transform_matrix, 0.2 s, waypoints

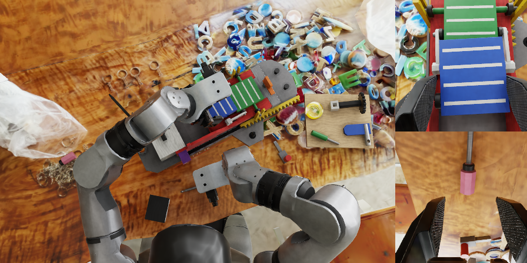R 204 -83 58, 2 -6 -100, 94 34 0, 47. L 343 -30 128, 28 -52 -81, -89 -46 -1, 61. Camera 117 -2 846, 23 1 -97, 4 -100 0
right matrix: -0.341 0.940 0.019 0.204 0.938 0.341 -0.058 -0.083 -0.061 -0.002 -0.998 0.058; gripper: 0.047
left matrix: 0.368 -0.887 0.280 0.343 -0.721 -0.462 -0.517 -0.030 0.588 -0.011 -0.809 0.128; gripper: 0.061

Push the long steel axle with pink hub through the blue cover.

right matrix: -0.342 0.940 0.016 0.204 0.938 0.342 -0.058 -0.084 -0.060 -0.005 -0.998 0.058; gripper: 0.048
left matrix: 0.360 -0.896 0.260 0.342 -0.734 -0.444 -0.514 -0.032 0.576 -0.006 -0.817 0.125; gripper: 0.020
